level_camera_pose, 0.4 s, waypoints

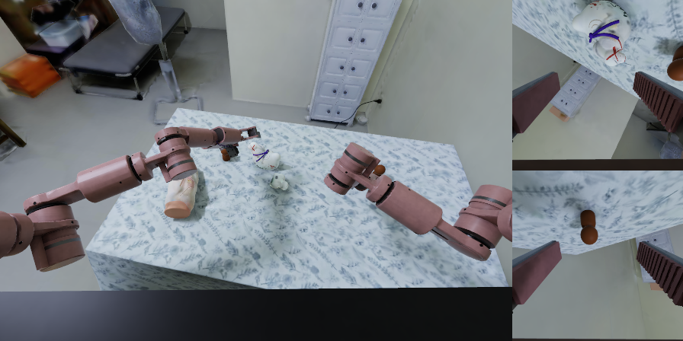R 368 622 495, 59 57 57, -64 -10 76, 81. L -26 567 579, 49 62 61, -83 54 11, 80. Base. Head 0 52. Camera 722, 0 78 62, 100 0 0
R592655374559557557436490576081 L493642395549562561417554511080 B500500500 E500500

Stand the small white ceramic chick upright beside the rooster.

R576656374528580553450465579081 L493642395549562561417554511081
